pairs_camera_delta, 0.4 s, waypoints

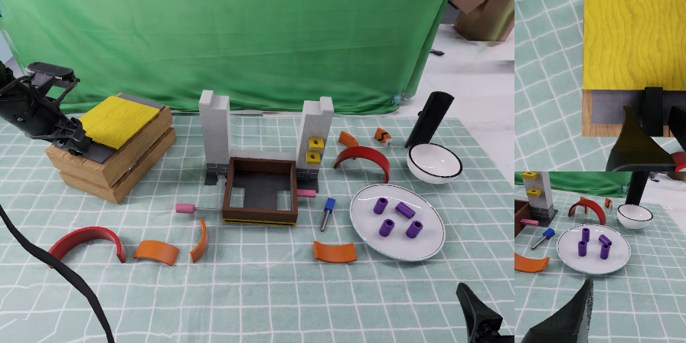R 322 157 396, 3 -41 91, 100 -6 -6, 99. L -337 -53 569, 13 37 92, 93 28 -24, 37. Camera 517, 3 -68 -73

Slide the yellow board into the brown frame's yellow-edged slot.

R: position x=+0 y=+0 z=+0 | L: position x=+2 y=+0 z=+3 rotation rx=+0.5 ry=-0.4 rz=+0.5 grip=-37
